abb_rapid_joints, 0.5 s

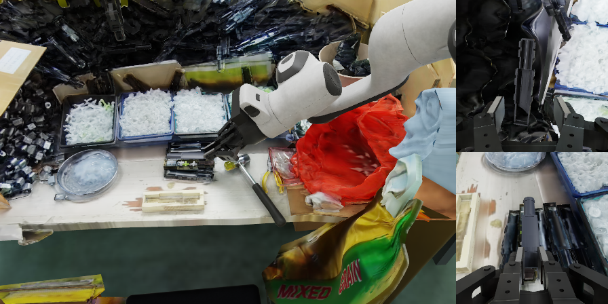R joints -4 64 40 -83 -151 204 37, 511 -14 65, 10 75 -65, 99 -13 1, 14. L joints -19 52 -5 -45 8 106 15, 768 191 262, 17 1 -99, -98 -12 -17, 50. Camera -124 -13 727, 69 -4 -72, -8 -100 -2
T_ROB_R: MoveAbsJ [-4.2,64.1,39.9,-83.3,-151.0,203.7,36.9], vmax, fine, tool0;
T_ROB_R: g_MoveTo 13.7;
T_ROB_L: MoveAbsJ [-19.1,52.2,-4.9,-45.4,8.0,106.3,14.5], vmax, fine, tool0;
T_ROB_L: g_MoveTo 49.9;

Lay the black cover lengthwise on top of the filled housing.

T_ROB_R: MoveAbsJ [-3.8,65.2,39.3,-82.3,-149.6,204.9,34.8], vmax, fine, tool0;
T_ROB_R: g_MoveTo 0.0;
T_ROB_L: g_MoveTo 49.8;
